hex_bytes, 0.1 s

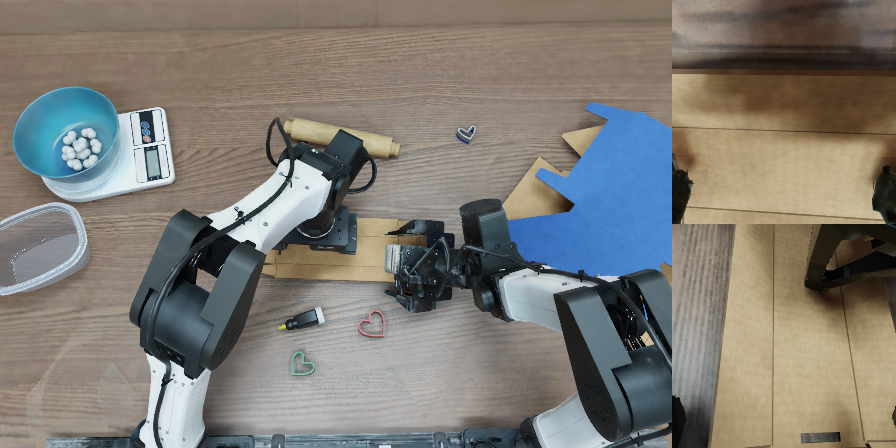R 82 870 264, -74 62 24, 4 -32 95, 90. L -50 881 299, -8 100 -4, 100 8 -4, 81. Camera 900, -1 93 36, 100 1 0

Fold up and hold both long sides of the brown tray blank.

7E18577FC7F67FA8020007F77F98047FC7ED7FB1E6
